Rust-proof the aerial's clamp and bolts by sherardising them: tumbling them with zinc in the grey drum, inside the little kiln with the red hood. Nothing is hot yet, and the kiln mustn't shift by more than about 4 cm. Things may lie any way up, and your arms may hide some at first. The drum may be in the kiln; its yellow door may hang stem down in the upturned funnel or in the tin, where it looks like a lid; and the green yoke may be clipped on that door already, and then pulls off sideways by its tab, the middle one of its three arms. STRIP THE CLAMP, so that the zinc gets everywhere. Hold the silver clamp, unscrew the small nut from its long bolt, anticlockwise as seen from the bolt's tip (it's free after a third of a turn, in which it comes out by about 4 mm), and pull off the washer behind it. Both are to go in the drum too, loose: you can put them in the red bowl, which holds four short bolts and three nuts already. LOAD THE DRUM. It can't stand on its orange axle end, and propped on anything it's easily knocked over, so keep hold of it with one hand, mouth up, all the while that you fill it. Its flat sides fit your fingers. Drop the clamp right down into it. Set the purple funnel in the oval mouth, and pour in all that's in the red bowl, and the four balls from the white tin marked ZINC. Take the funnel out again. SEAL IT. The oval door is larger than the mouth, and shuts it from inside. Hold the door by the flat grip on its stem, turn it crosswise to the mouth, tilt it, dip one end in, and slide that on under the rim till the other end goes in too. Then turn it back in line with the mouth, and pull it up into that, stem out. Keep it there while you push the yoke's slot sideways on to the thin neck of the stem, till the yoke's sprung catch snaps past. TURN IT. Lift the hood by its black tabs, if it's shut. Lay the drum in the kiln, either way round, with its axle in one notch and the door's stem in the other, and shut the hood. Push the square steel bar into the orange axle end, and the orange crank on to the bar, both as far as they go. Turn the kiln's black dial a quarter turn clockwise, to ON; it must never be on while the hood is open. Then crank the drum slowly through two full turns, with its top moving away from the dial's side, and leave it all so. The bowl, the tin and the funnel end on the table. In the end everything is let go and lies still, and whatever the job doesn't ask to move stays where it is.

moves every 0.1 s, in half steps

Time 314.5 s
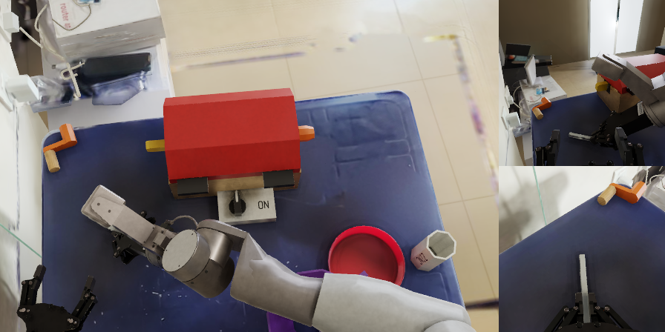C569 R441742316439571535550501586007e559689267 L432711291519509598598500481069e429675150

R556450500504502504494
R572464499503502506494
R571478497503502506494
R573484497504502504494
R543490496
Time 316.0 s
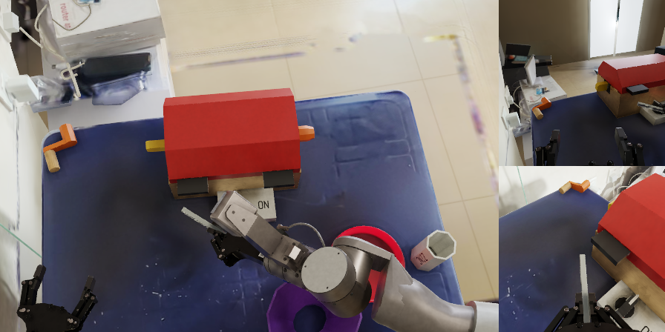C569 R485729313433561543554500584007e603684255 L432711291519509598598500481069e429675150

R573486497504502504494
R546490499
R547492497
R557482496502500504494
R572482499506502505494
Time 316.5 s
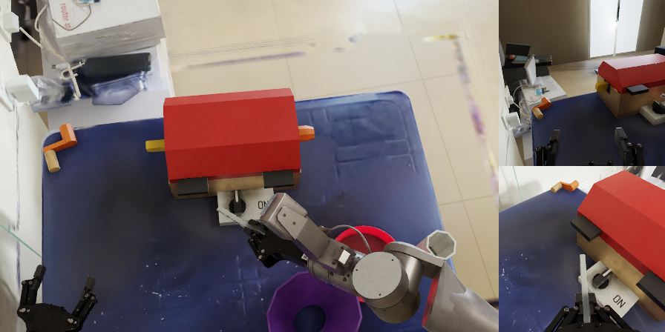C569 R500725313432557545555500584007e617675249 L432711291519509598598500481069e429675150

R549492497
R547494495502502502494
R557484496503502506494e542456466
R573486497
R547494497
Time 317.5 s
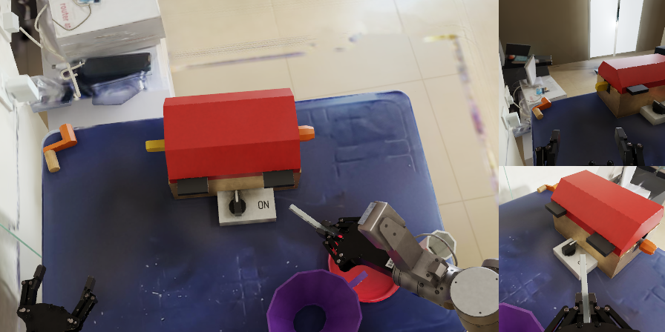C569 R527719311430551550557499582007e634650237 L432711291519509598598500481069e429675150

R557484496504500504494
R575488497504502502494
R549496497
R549498497500502500494
R559488496502500504494
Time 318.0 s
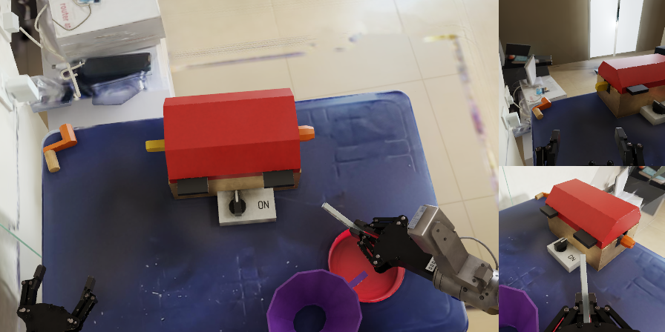C569 R540714310428546552558500581007e637636235 L432711291519509598598500481069e429675150

R577492498504500500494
R551500497
R542506518500492496494
R544504541503484494494
R547498553507488493494
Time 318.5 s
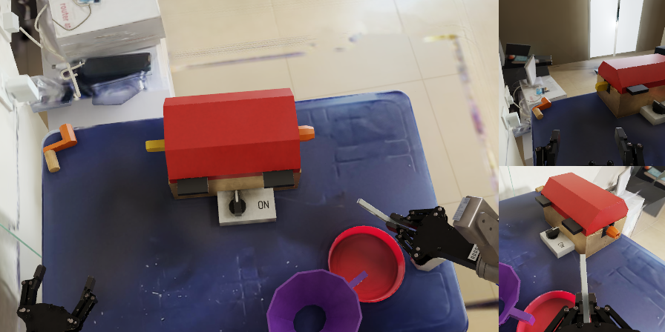C569 R554715314425547547552497586007e637630234 L432711291519509598598500481069e429675150

R516504558507482493494
R495514568505476488494
R490504565505484492494
R486502565507484495494
R483512569505476490494
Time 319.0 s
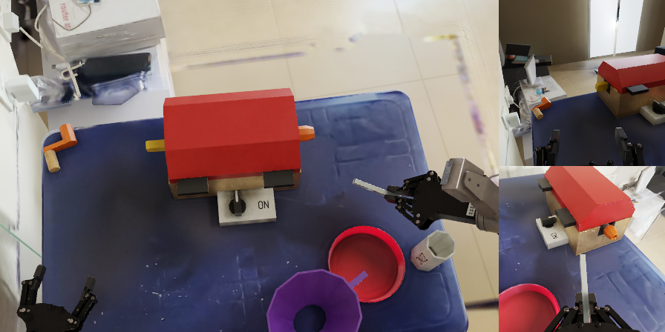C569 R553720327423555532532491594007e634647239 L432711291519509598598500481069e429675150

R483506567505482492494
R481500570507482493494e455578548
R481510570505476488494e443576565
R480504564505484494494
R479502566505482494494
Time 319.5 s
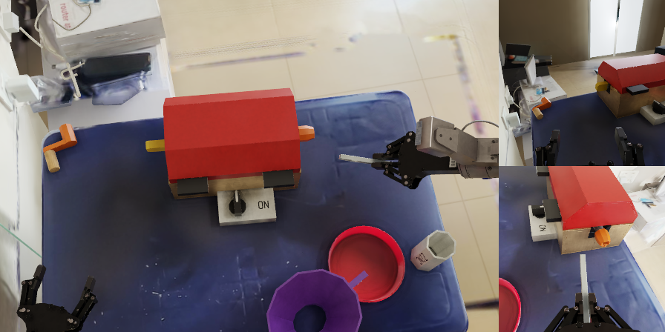C569 R550723342424562519513486598007e622664253 L432711291519509598598500481069e429675150

R482512561503478490494
R480506560503482492494
R486500537502490496494
R489502531502492496494
R491508527501490494494
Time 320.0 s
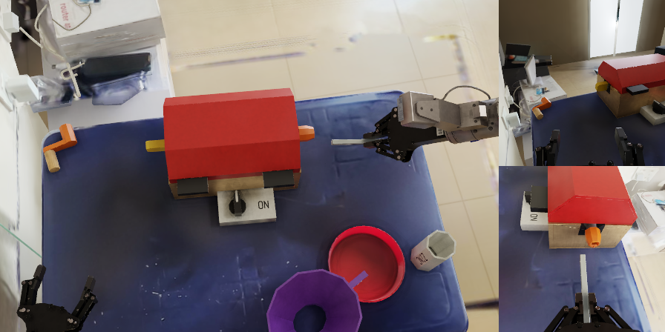C569 R548726352426566510499484599007e610667267 L432711291519509598598500481069e429675150

R487504529500490496494e468482543
R490502523502492496494e474478538
R496504520501494494494
R494502516500494496494
R494502516500494498494
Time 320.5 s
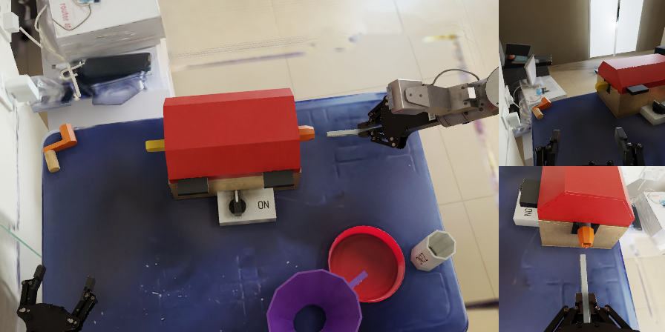C569 R546727357428569505492484598007e603664275 L432711291519509598598500481069e429675150

R494504516500494498494
R492504515500494496494
R493500509e488482517
R496498504e499486508
R504502500
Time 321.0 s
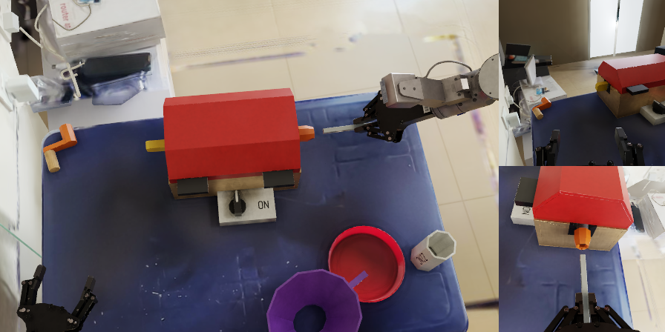C569 R545728359428570503489484598007e599662279 L432711291519509598598500481069e429675150

R504502500
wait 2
R500502500502502500494
hold
R492502495500502500494
R486502495500504502494
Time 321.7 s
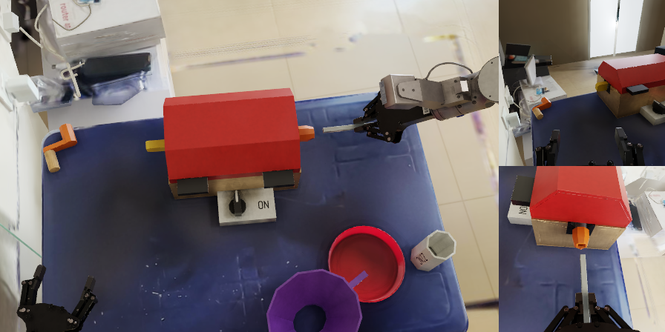C569 R544728359429570505491483598007e601662278 L432711291519509598598500481069e429675150

R489502493
R490502495e510490499
R486498499500502500494e510486501
R490500497
R488498497
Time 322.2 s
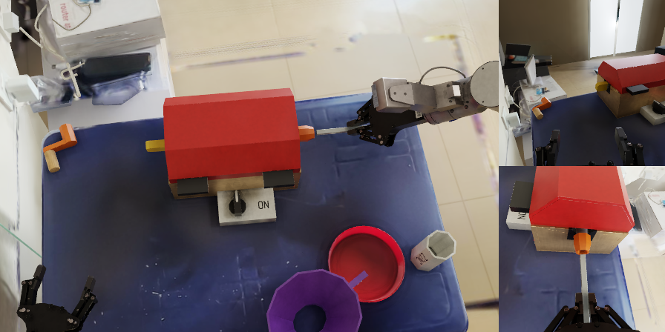C569 R542729358429570506493484598007e602661277 L432711291519509598598500481069e429675150

R486498499
R488498499
R486500497
R482500496
R484500496
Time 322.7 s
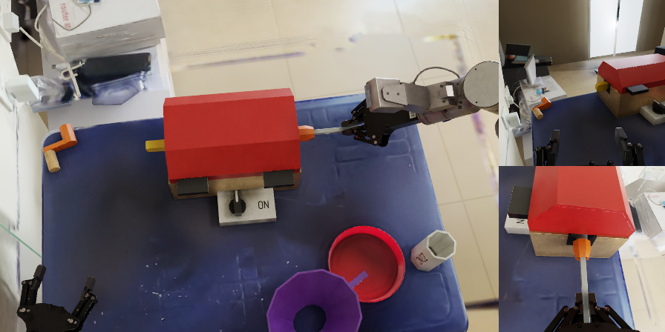C569 R539728358429570507493483598007e602661277 L432711291519509598598500481069e429675150

R484500498
R480500498e499488506
R482498498e501488506
R488498497
R486498499
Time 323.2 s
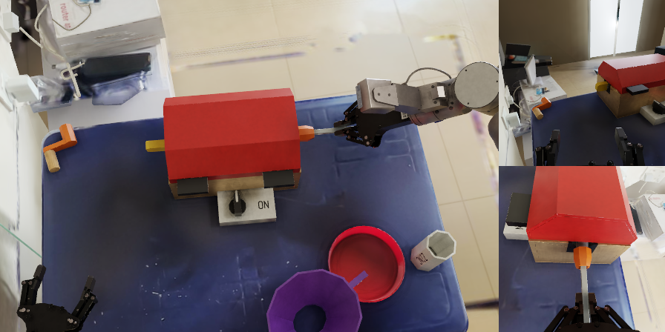C569 R536728357429570506493484598007e602660278 L432711291519509598598500481069e429675150

R486500499
R492500499500500500528
R494498499500500500528
R494498497500500502520
hold
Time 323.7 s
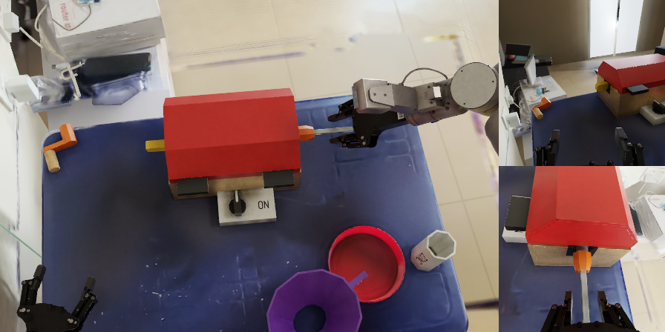C569 R535728357428569507493484598033e602660278 L432711291519509598598500481069e429675151

hold
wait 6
R506496501 L497506514496496500500
R510492499 L493512527492492499500
R516484498 L491514547488490499493
R520478498 L488518563484486498493
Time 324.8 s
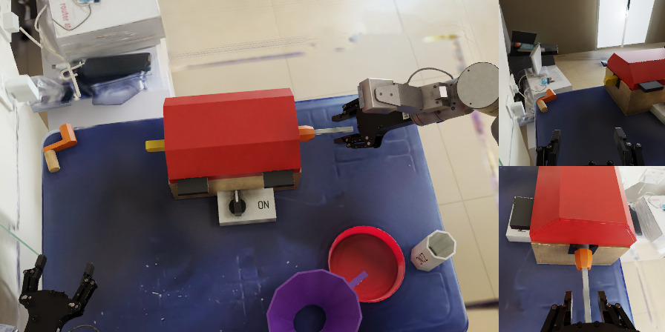C569 R537726357428569506493484598033e604659277 L430715297513518597599498488066e429680155

R522478500 L490510559486488499500
R528474501 L492506556488490497493
R532468499 L489512555488488497493
R522476500 L488514563486486497500
R508490501e506482503 L487518567482486496500
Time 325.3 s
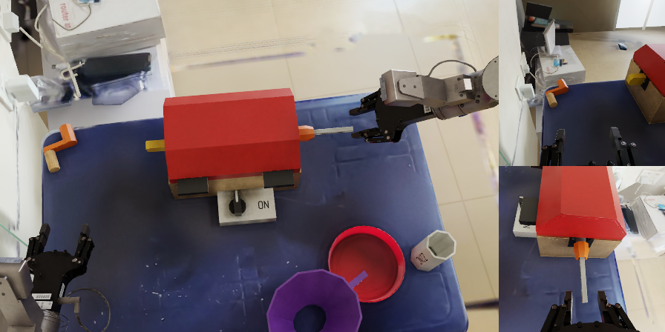C569 R542720357428569507494483598033e608656275 L426720312502533594600494500057e429691168

Re501484506 L488512563486488497500
R504502500 L488510559488488499494
L488514559486488499493
L490512559486488497489
L488512559486488497493
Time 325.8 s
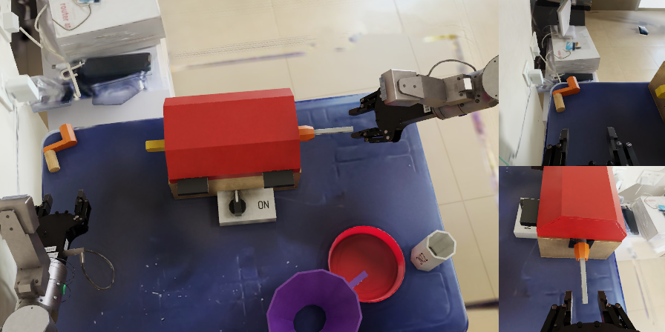C569 R542720356428569507493484598033e608655276 L423725326492546588599493513046e432700187

L488516563484488496500
L485518569482486496500
L488514565484486496500
L489512567484486496500
Re499486506 L488516565484486496500
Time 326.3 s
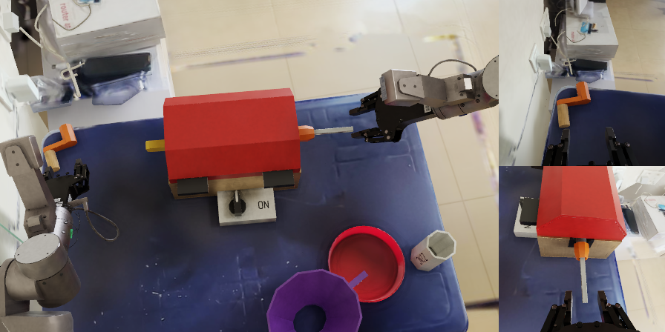C569 R543720357428569507493484598033e608655276 L419730340483559579597494525045e437704209

Re499486506 L490512557488490499500
R504502500 L491510545488492499500
L492510535490492499500
L493506531492492497500e492488543
L492508523494494499500e485488535
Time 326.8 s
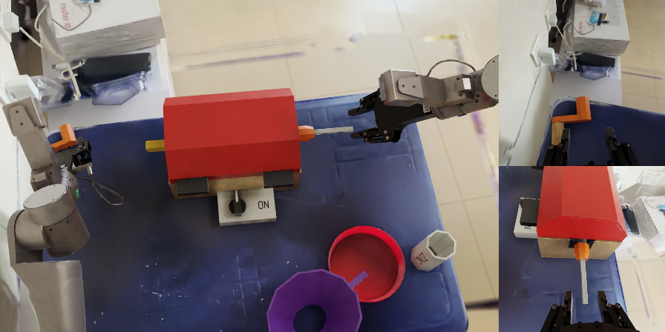C569 R542721356428569506493484598033e608653277 L417734352479568570594494534045e440702226

L490504519496496502500
L494506516494496499500
L497504514
L495504514496498500500e486490519
Re500488504 L495506514496496500500e484490521
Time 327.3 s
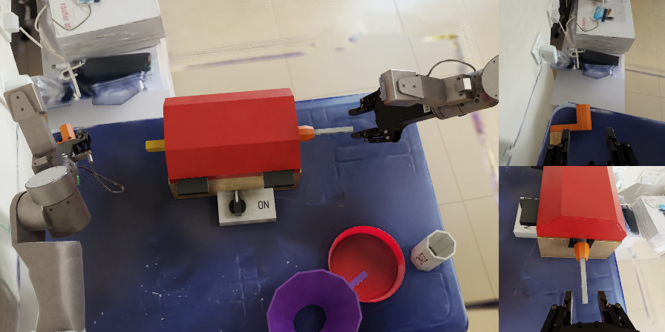C569 R542721356428569507493484598033e608653277 L416735355477571567593495537045e439699232

Re499486506 L491502511
L497500506
hold
hold
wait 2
L493508505498498502500
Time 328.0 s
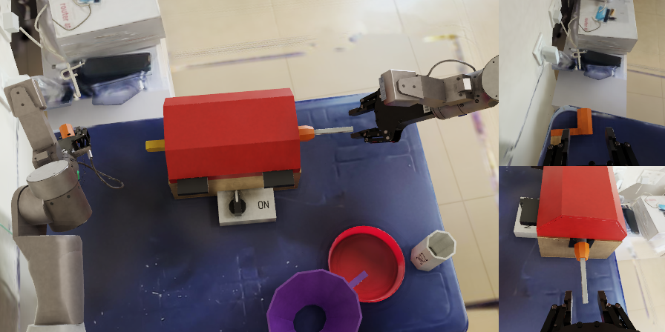C569 R542721356428569506493484598033e608651277 L415735357476571566592496538045e438698234

L489514511
L488522519
L490524521
L490522519
L495512512
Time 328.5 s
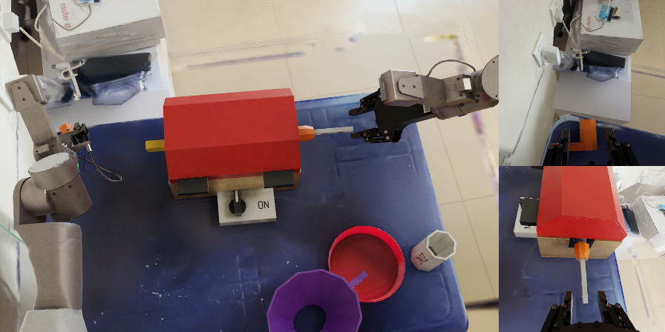C569 R542721356428569506493484598033e608651277 L413740361475571566592497539045e436696238

L495510510e483492506
L495510510e483492506
L491510509
L497510510
L497510510
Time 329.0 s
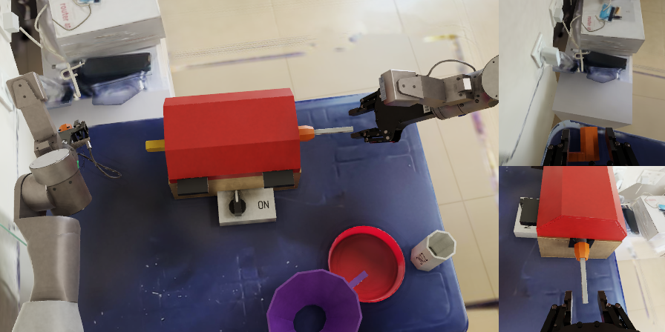C569 R542721356428569506493484598033e608651277 L412743363475571566592497539045e434695240

L497510510
L497508508
L498504504502500500463
L500502502502500500463
L500502498500500500477
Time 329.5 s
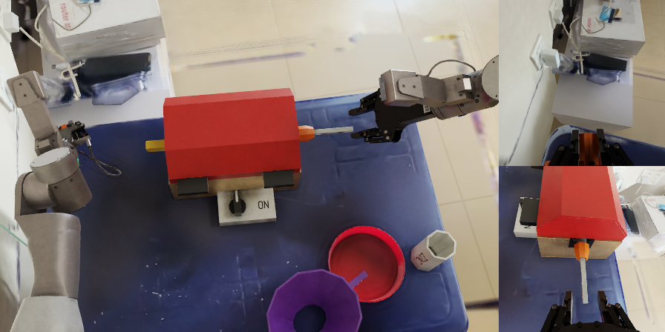C569 R542721356428569506493484598033e608651277 L412744365475571566592496539021e434694241

L500502498498500500487
L500502498498500500487
L500502498500500500487
hold
hold
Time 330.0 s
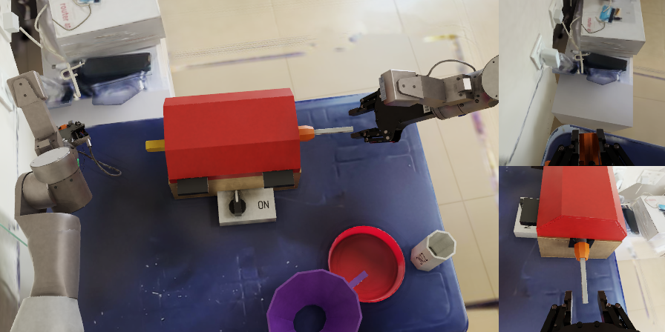C569 R542721356428569506493484598033e608651277 L412744365475571566592497539021e434694241

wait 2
L500490500
L500478500
L518470480
L536472457
L538484458500502500490
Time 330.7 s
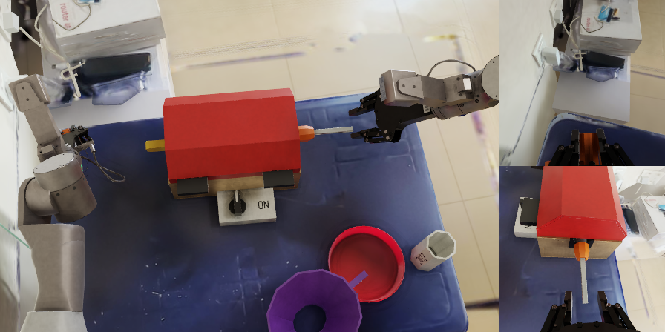C569 R542721356428569506493484598033e608651277 L416739359475571566592497539021e436697236

L539492456
L543496450
L552502445500504500490e505520448
L536502461e491510465
L532500463
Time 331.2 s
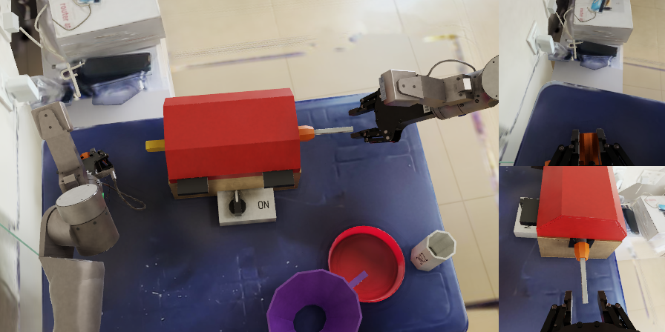C569 R542721356428569506493484598033e608651277 L425738348475571566593498537021e439702225

L543498456
L555502449498502500490
L540502466e499506472
L539500468500504500490e493504473
L544496460
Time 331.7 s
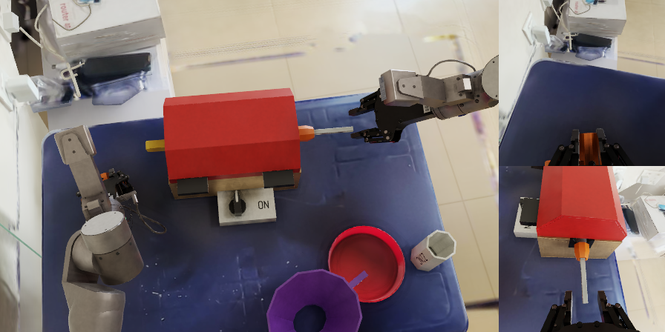C569 R542721356428569506493484598033e608651277 L436738337475571566593499536021e441704217

L559500452
L543500468500502500490
L545500472e496502483
L554498467500502502490e496502481
L566500462498506502490
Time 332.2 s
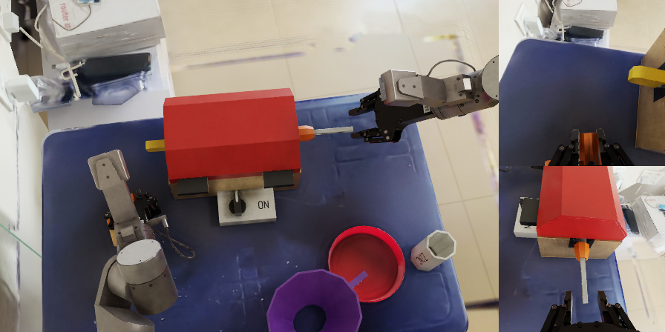C569 R542721356428569506493484598033e608651277 L448738328476571566594500535021e444705210

L545500474
L544500482500504500490
L546502482
L552504483
L542502486500502500490e504500500
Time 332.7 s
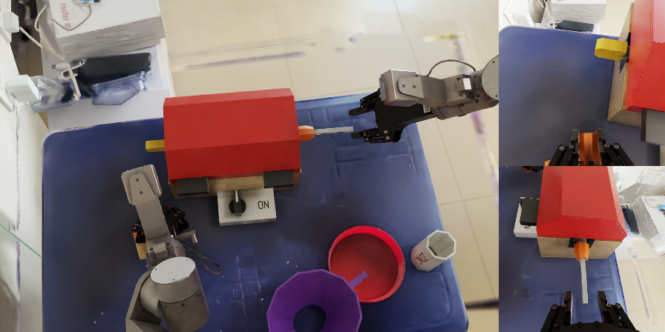C569 R542721356428569506493484598033e608651277 L460739323477571566594500533021e448705206

L531502491e500500504
L516508498
L506514501
L504516500
L502514498
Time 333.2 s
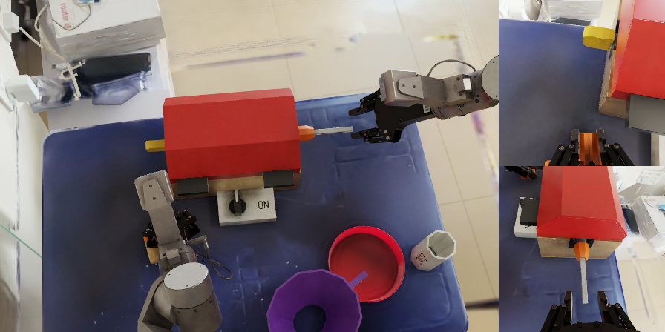C569 R542721356428569506493484598033e608651277 L463741322477571566595500532021e447705206

L502514498
L504516498
L504514500
L502506500500502502521e487500507
L500500500500502502521e487500507
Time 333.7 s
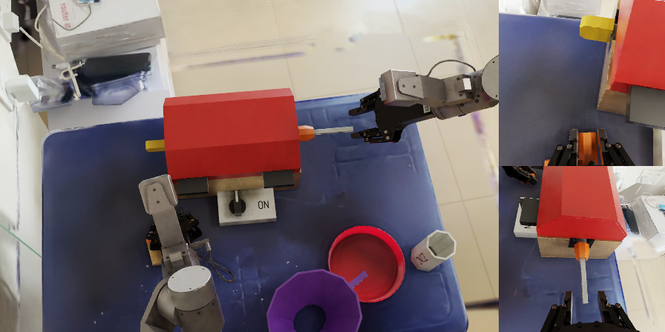C569 R542721356428569506493484598033e608651277 L464744322477571566595501532025e446705206

L498500502500500502516
hold
hold
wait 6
R488488495500504498500 L503492492
R477476488500510496500 L505486486
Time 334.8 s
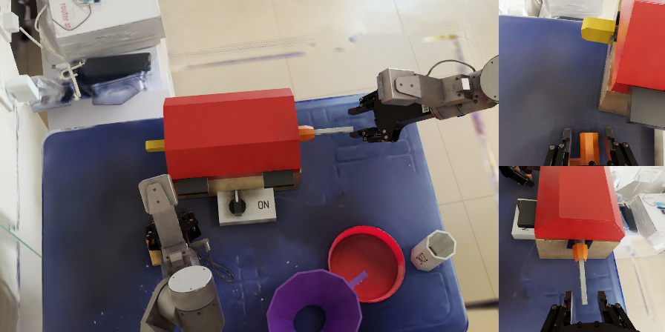C569 R541719356429570509496484599033e610650276 L463743321476571566595502532041e446705206

R460462478501514494511 L510478479
R452456473501516492511 L511472473
R449454471503516494507 L513472471
R437446466503522494506 L485460488504500498500
R426436456501528492505 L457446504510498499500
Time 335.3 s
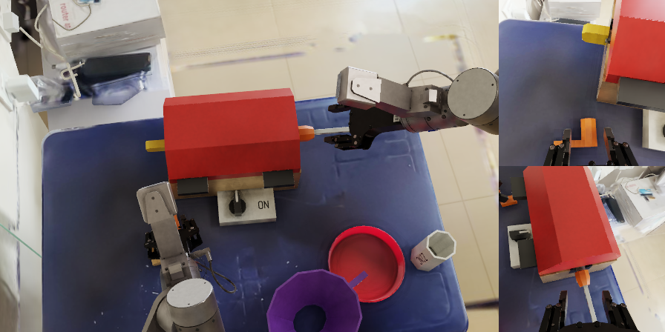C569 R529709350438575524517483597046e617646271 L463734317476570568595501532041e446705202

R431456447496522496500 L438446518514496503500
R445484444490516501500 L440458522512498503500
R461504450488516501500 L444464523510500503500e482498498
R461510450488516501500 L441462524512500503500e480498498
R459514444486516503500 L440466522512498503500
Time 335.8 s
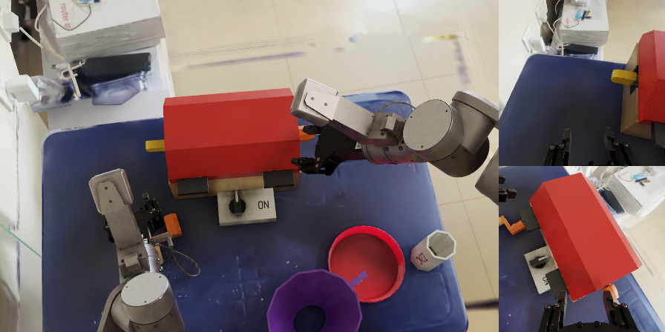C569 R518706339444578528535492593047e618647270 L449724323474562574594499533041e439704202

R459516444485516505500e492538495 L440468522512498505500
R461516446486516503500e488542497 L441466524514500505500
R458518442483516504500 L437464524516500506500
R457516444485514505500 L438466522514500505500
R461516444486516503500 L438470522513502507500
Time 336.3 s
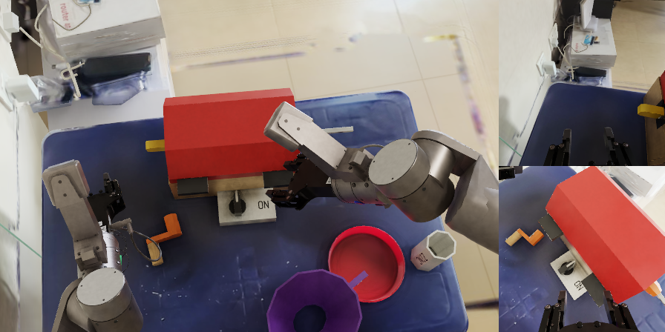C569 R509710326447580527551505586047e615656269 L434716329472551581594499533041e429702202

R459516444486518503500 L435470524517502510500
R457516444485514505500 L436472522515502510500
R448522453488516503500e464530515 L463488510506500505500
R441528466492520499500e449532525 L486498501
R441528468494516497500
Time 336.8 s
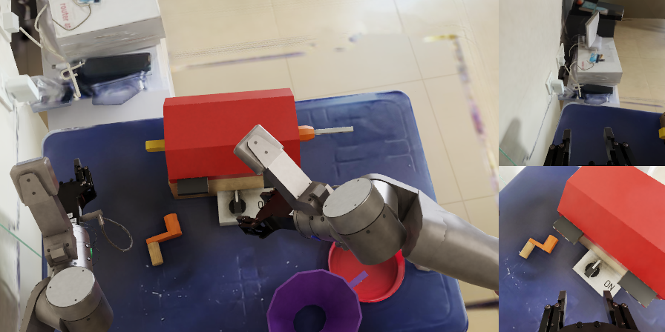C569 R498716316452583530566512574047e605666272 L425711332471543585595500532041e422699201

R436530478496516496500
R435536490499518492500
R429536491501516492500
R429536491501516494500
R429538491499516494500
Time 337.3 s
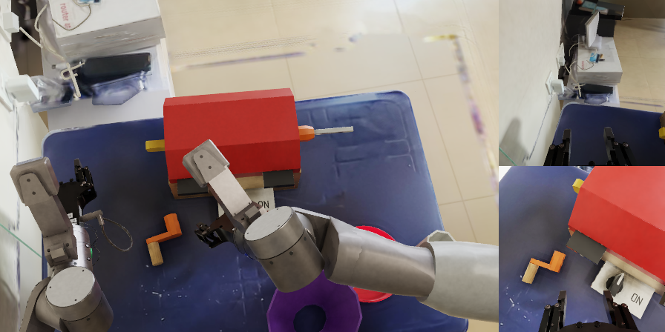C569 R483724316464585538579507561047e586675277 L425712332471543585595500532041e422699201

R435536492499516492500
R457522492500510496500
R463518492500506498500
R468520499500508496500e455496510
R466518495500508496500e455492512
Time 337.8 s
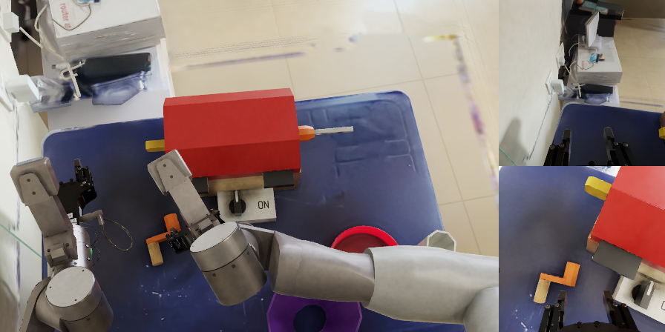C569 R473731315472586542585503552047e571678278 L425712332471543585595500532041e422699201

R474510499502506496500
R478508498500504498500
R482508498500504498500
R484508498
R482508496500502498500e479484512
